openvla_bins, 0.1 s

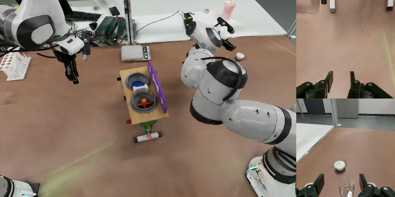R 477 -316 1101, 80 3 60, 39 74 -55, 69. L -306 -87 802, -1 62 79, 24 77 -60, 36. Camera 857, 0 -62 -79

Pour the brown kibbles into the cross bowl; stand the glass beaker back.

128 129 128 128 128 128 201 128 128 128 128 128 128 104
